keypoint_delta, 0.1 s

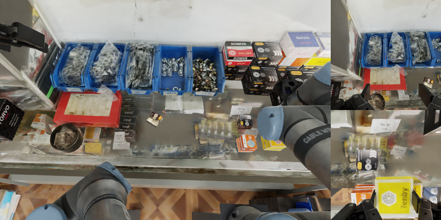R 390 635 268, 0 100 0, 100 0 -3, 62. L -321 302 329, 4 87 48, 100 -1 -7, 88. Camera 734, -1 88 48, 100 1 0

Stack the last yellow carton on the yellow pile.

R538498474541500497460500499
